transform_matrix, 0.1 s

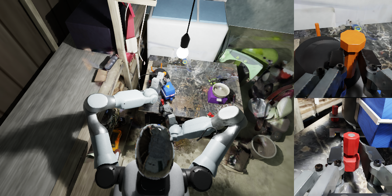R 550 -69 82, 93 26 -26, 29 -95 9, 20. L 725 -83 194, 87 -36 -33, -37 -93 3, 16. Camera -97 19 1188, 52 2 -85, 3 -100 -1
right matrix: 0.230 0.287 0.930 0.550 0.156 -0.954 0.256 -0.069 0.961 0.086 -0.264 0.082; gripper: 0.020
left matrix: 0.317 -0.367 0.874 0.725 -0.093 -0.930 -0.357 -0.083 0.944 0.032 -0.329 0.194; gripper: 0.016

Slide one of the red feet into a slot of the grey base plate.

right matrix: 0.180 0.237 0.955 0.583 0.076 -0.971 0.227 -0.042 0.981 0.032 -0.193 0.065; gripper: 0.007
left matrix: 0.303 -0.358 0.883 0.730 -0.077 -0.933 -0.351 -0.080 0.950 0.038 -0.310 0.204; gripper: 0.000
